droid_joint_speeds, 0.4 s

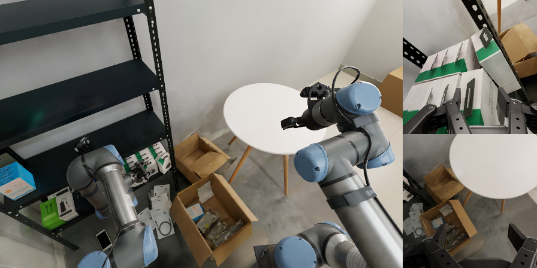R joints -73 -53 -111 -76 81 15, 376 -397 1207, 52 -1 -86, -2 -100 0, 88. L joints -63 -175 -98 48 42 74, 685 307 529, 76 -45 -48, -66 -53 -54, 55. Camera -114 -15 1759, 66 -4 -75, -7 -100 -1

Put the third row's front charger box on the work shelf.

[0.00, 0.00, 0.00, 0.00, 0.00, 0.00, 0.00, 0.00, 0.00, -0.09, 0.09, 0.00, 0.00, 0.38]
